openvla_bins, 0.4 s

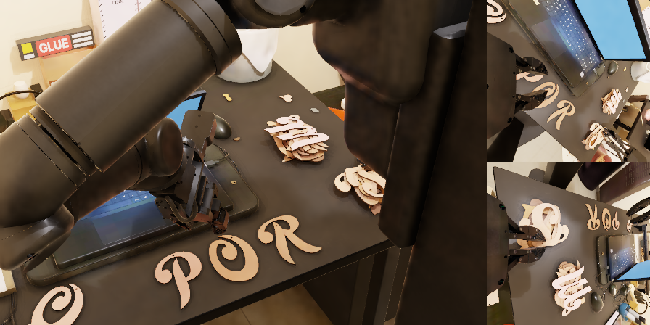R 268 -2 1328, -56 76 32, -35 -57 75, 14. L -71 108 1077, 11 39 91, 98 14 -17, 41. Camera 838, 0 -79 -61

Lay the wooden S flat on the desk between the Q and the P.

128 122 124 128 128 128 0 128 128 128 128 128 128 96
